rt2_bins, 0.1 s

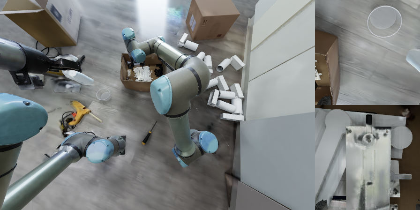R 637 119 80, 0 0 -100, -25 97 0, 87. L 372 367 423, 46 1 -89, -2 100 1, 88. Camera 76 6 771, 29 -6 -96, -7 -100 4

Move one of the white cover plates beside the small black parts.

0 128 128 124 128 128 128 73 128 128 128 128 128 128 0
